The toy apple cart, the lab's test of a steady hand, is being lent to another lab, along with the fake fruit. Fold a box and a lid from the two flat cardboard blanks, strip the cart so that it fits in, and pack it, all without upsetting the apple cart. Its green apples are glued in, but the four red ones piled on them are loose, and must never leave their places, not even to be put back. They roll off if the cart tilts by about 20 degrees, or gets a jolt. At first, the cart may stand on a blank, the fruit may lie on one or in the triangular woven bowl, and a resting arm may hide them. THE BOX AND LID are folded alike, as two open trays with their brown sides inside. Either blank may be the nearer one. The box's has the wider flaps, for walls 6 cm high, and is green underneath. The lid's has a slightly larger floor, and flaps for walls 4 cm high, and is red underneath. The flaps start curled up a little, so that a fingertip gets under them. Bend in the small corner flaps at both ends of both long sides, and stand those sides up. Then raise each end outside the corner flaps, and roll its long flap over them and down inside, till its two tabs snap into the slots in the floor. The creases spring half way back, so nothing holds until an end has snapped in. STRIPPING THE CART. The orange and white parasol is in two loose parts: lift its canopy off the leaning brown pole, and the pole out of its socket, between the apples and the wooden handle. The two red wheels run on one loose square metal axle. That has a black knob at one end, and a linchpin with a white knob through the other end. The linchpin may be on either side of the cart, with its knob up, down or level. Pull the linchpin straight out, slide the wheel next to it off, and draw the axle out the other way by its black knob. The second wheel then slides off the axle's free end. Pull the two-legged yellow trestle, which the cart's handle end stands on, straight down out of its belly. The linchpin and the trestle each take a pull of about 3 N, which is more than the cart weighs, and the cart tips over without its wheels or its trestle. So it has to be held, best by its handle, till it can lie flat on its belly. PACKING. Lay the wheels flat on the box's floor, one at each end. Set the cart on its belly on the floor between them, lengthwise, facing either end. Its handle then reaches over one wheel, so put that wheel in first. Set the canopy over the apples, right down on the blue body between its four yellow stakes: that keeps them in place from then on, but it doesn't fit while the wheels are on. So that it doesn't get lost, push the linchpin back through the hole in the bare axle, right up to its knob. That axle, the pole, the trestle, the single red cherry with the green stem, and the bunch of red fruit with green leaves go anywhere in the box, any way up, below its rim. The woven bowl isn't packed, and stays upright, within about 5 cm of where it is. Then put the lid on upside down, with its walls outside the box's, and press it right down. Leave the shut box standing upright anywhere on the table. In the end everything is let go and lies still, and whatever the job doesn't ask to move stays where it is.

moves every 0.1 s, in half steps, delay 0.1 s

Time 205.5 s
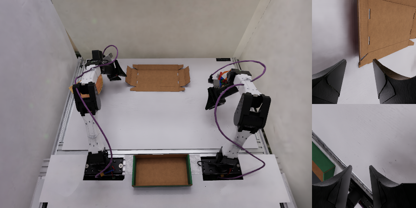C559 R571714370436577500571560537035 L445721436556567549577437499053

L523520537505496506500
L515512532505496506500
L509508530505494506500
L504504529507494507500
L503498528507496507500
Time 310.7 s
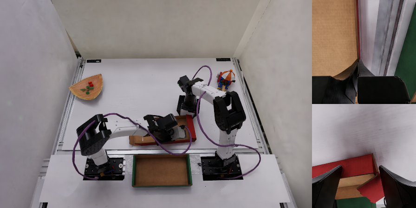C559 R543732366501600498597499477072 L510731326540592500507497400003

R478494485495500511500
R483494489496500509500
R482494490496500509500
R482494490496500509500
R482494490496500509500
R482494490496500509500
R482494490496500509500
R482494490496500509500
R482494490496500509500
R482494490496500509500
R482494490496500509500
R483486503507510507500 L500500500500500500499
R484478516521522505500 L497502498499502502499
R484472516524522521505 L497502498
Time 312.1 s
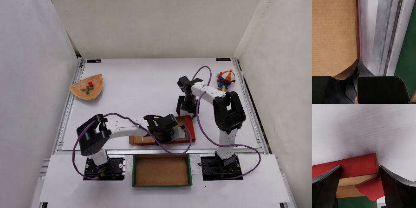C559 R543732365500600499597499476073 L510731326540592500507497400003

R483466518525520538505 L497502498
R485458519529508568500
R488452521533498590500
R486448517536476607500 L498502503
R488446518540456612500 L501500506501496498499
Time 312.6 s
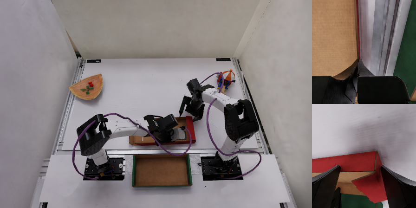C559 R544729361470595510590532469079 L510731325540592499504497400003

R490454525537440612500 L501500506
R496460534534434613500 L501500506
R495468535530428602500 L501500506
R497472532527426588500
R501482527529434561492
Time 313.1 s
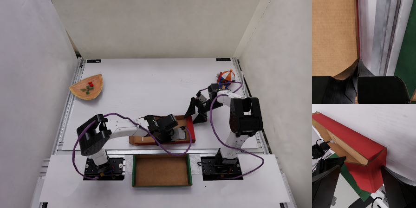C559 R545726359420560490560579491078 L510731326539592500506498400003

R505492518531442540492
R508498513529456517482
R505502513527464504487 L503500495
R503500517528478483479 L503500495
R500500517530490467487 L504500493
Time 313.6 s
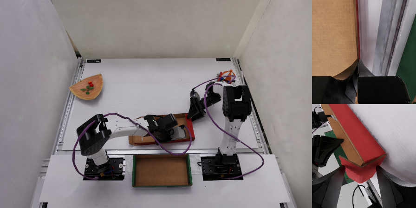C559 R546727360419552472550586515057 L510732327539592502508499400003

R501502520535500444482 L504500493
R497500522541506429489 L504500493
R498500525539510425487 L504500493
R499504530533516430492 L504500493
R499508533524518451493 L504500493
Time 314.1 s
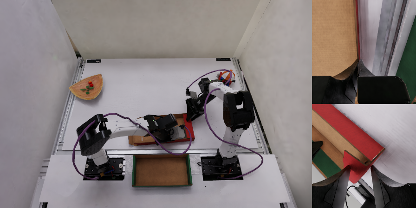C559 R546728359447582481576557532037 L510732327538592502508499400003

R501506534519518469495 L504500493
R501504534516514484500 L504500493
R501502534516512491500 L504500493
R498504525509508497500 L504500493
R496510517503508499500 L504500493
